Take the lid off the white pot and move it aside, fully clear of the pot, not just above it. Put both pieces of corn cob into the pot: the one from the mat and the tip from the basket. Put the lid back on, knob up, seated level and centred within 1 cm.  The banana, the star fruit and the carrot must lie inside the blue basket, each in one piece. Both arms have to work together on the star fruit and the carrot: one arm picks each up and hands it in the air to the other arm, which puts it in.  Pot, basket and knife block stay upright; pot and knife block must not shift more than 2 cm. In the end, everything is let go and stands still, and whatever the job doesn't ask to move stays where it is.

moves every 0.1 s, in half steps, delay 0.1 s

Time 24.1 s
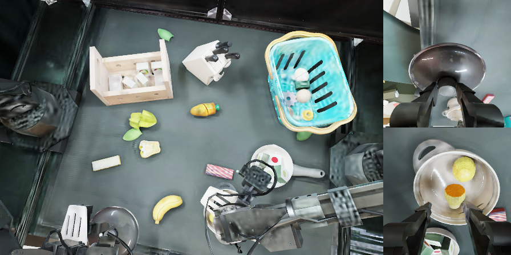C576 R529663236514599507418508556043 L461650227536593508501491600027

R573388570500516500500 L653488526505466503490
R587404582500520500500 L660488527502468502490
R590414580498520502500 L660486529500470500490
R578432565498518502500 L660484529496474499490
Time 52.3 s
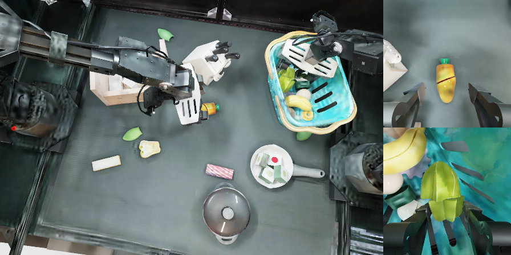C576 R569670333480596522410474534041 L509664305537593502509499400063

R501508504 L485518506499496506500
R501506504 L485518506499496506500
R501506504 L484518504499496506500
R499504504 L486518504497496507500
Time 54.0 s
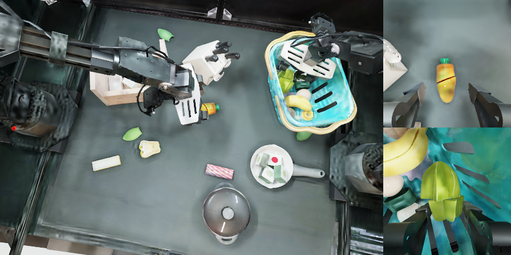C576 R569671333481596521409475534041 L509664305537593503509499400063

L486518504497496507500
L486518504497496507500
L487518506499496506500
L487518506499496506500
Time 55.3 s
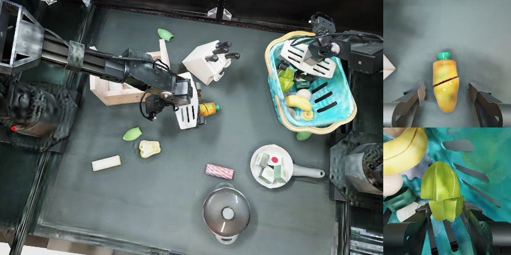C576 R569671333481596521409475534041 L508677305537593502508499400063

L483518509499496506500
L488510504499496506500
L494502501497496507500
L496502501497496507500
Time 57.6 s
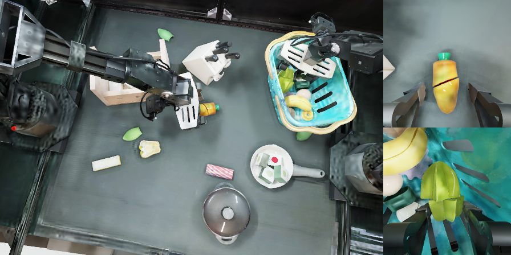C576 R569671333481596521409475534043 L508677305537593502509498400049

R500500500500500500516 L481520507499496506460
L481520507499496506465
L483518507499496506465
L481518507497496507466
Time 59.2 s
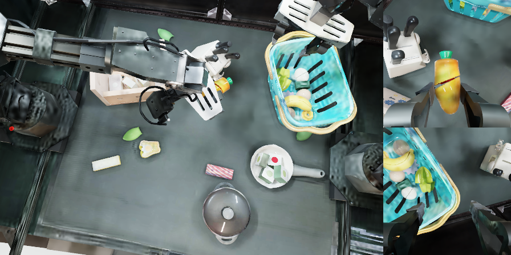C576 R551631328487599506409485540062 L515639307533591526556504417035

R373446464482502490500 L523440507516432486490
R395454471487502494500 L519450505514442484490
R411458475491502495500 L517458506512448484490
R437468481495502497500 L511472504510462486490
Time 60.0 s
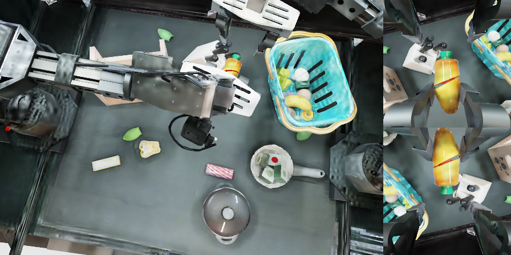C576 R527621322494600495410496543062 L522625309528581551588499453035

R495490495 L498506498
R495490495 L498506500
R495490495 L498506500
R497490494 L498506500
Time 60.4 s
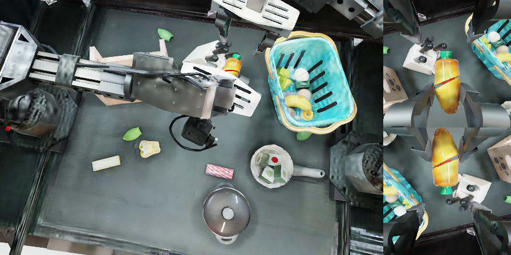C576 R527621322494600495410496544062 L522625309528581551588499453035

R497490494 L498506500
R497490494 L498506500
R497490494
R497490494
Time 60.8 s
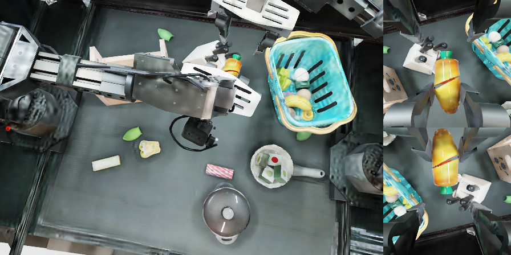C576 R527621322494600495410496544062 L522626309527581551589499454035

R497490494
R497490494
R495492495
R497494496
R500494498
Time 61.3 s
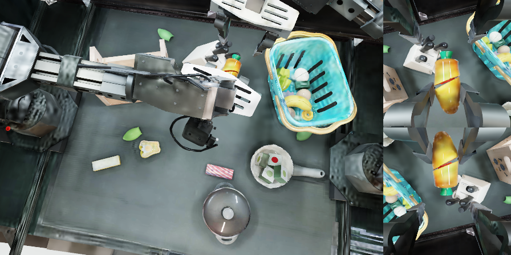C576 R526621322494600495410496543062 L521626309527581552589500454035

R500496500
R500496500
R500496500
R500496500
R500496500
R500496500
R500496500
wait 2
R499504492506500497500
R496512484513498494500
R489528469511498494500
R484540460507498495500
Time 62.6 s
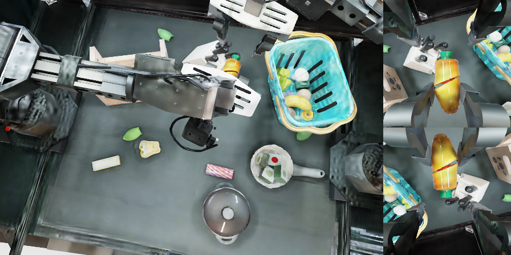C576 R525622319494600501410495543062 L521626309527581551589500454035

R489540465
R492536471
R498524486
R503514493
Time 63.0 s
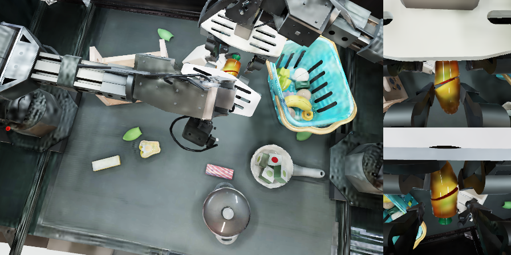C576 R522627314495600502410494542062 L521626309527581551589500454035

R506508499
R506508501
R506506501
R506508501
R504508501
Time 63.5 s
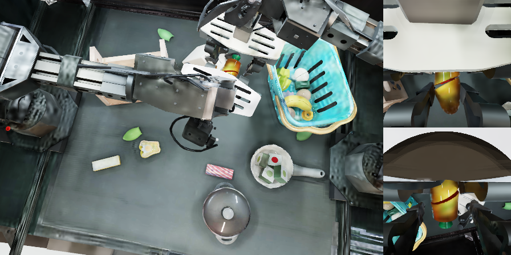C576 R522627314495600503410495542062 L521626309527581551589500454035

R504506501
R504504501
R504506501
R504506501
R504506501
R504506501
R504506501
R502504500
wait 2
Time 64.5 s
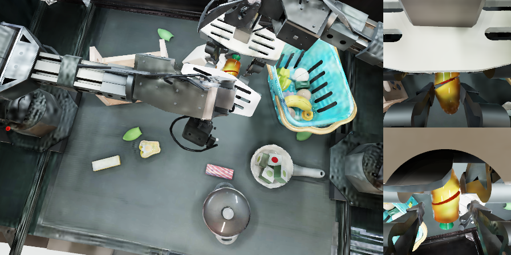C576 R522627314496600503410495542062 L521626309527581551589500454035

R502500502500500500460
R502500502500500500460
R500502500500500500460
R500500500498500500468
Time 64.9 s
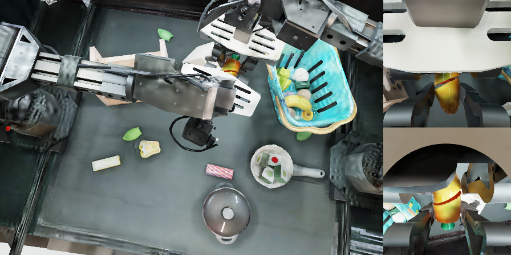C576 R523628314496600502410495543033 L521626309526581552589500455035

R500500500498500500468
R500500500500500500468
L500500500500502500529
L500498502500500500529
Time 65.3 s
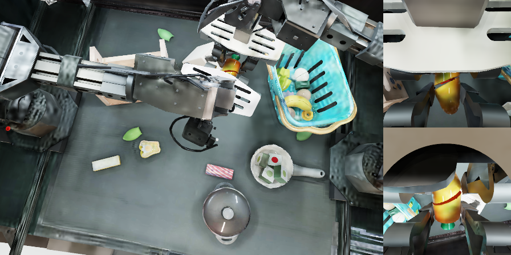C576 R523628314496600502410495543033 L521626309527581552589500455039

L500500502500500500524
L498498502500500500505
hold
hold
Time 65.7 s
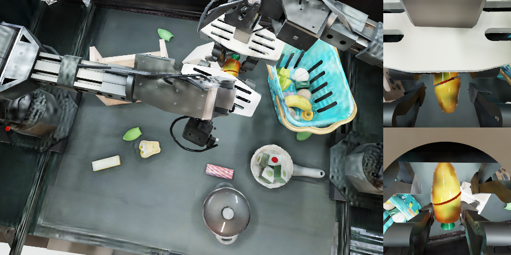C576 R523628314496600502410495543033 L521626308527581551589499454063

hold
L490496487
L484490470
L467478438498502498500
L453470416
R521504503500506498490 L427472426
R539508506500510498490 L403480445
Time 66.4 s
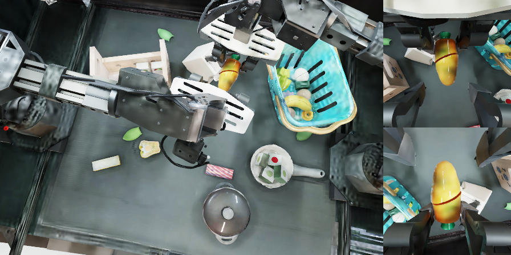C576 R523628313497600502410496543033 L514622296528582550588498453063

R579512517501522494490 L404486478
R611516524503532492490 L415494498
R636522531505540491490 L438502507
R646524531507546493490 L456506506502498502500
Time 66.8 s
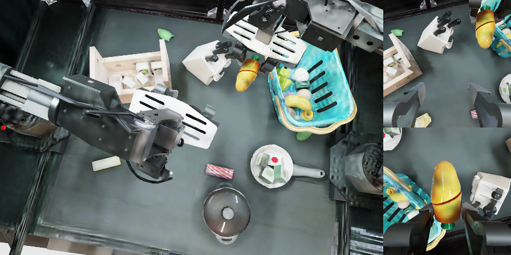C576 R540630316501600504418499557033 L500620293529582550588498453063

R652528528507550493490 L474506504
R654532528507550493490 L486506502
R647548527507550493490 L494506501
R641566526507550495490 L496506501
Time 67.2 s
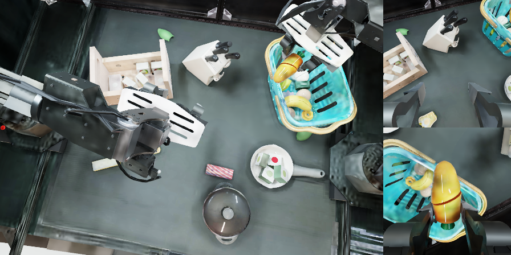C576 R565635321506599509440497580033 L497620293528581551588498453063

R608596519505540495490 L496506501
R581616514504532497490 L496506501
R546616508499516496490 L496506501
R523608503497508496490 L496506501
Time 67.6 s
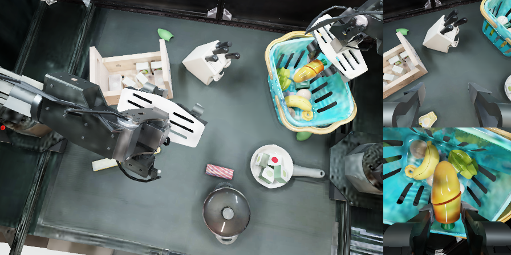C576 R580651325508599512457493590033 L497620293528581551588498453063

R510590501 L496506501
R506576499 L496506501
R509564495 L498504500
R511560490
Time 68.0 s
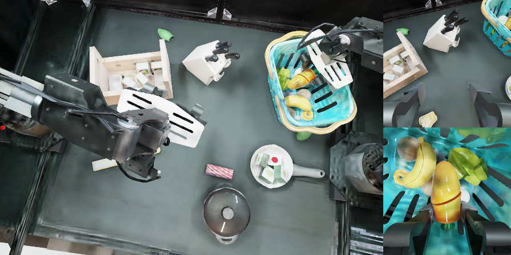C576 R580663325508599512459493591033 L497620293528581551589499454063

R509540493
R504520499
R504512499
R504510499
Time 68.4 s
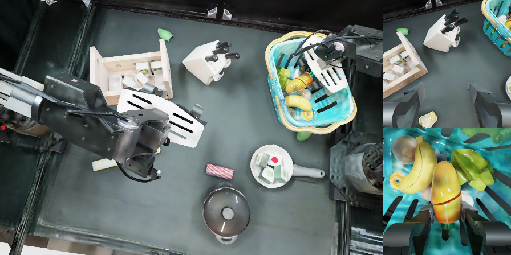C576 R581666325509599512459493591033 L497620293528581551589499454063

R502510500
R502510502
R502510502
R502510502
R502510502
R502510502
R502506502
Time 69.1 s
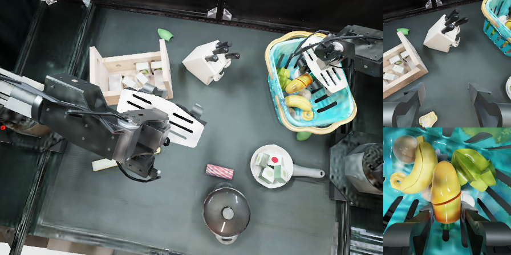C576 R581667325510599511459494591033 L497620293528581551589499454063

R502504500
hold
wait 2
R500502500500500500516
R500500502500500500516
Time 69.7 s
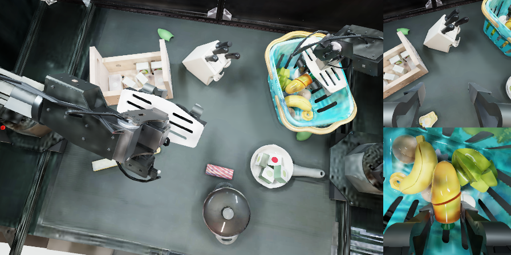C576 R581667325510599510459495591034 L497620293528581551589499454063

R500500502500500500514
hold
hold
hold
